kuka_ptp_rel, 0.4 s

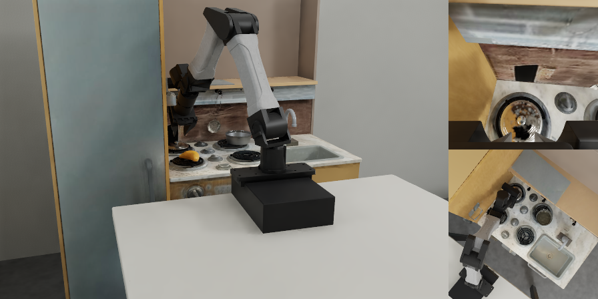R joints 19 120 68 11 10 8, 483 146 70, 76 9 -64, 11 -99 0, 33. Camera -961 382 426, 93 -25 -27, -26 -97 0

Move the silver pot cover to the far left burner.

PTP_REL {A1 0.40, A2 -8.15, A3 -4.73, A4 -3.63, A5 0.25, A6 0.34}
GRIP(32.6)
